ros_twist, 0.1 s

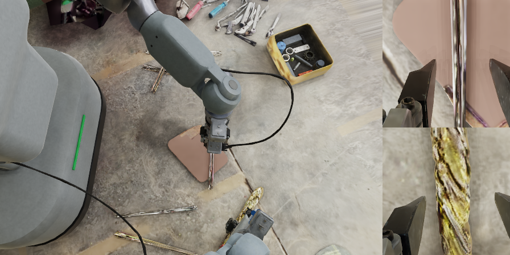R 521 -200 62, 12 17 -98, 84 -54 1, 51. L 423 51 52, 1 -21 -98, -100 1 -1, 38. Camera 366 -182 979, -2 31 -95, 100 7 0

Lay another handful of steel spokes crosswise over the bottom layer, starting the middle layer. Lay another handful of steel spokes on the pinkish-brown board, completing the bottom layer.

right_twist: {linear: {x: -0.104, y: 0.012, z: 0.012}, angular: {x: 0.02, y: 0.01, z: -0.33}}
right_gripper: {position: 0.052}
left_twist: {linear: {x: -0.066, y: 0.121, z: 0.013}, angular: {x: 0.04, y: 0.00, z: -0.09}}
left_gripper: {position: 0.050}
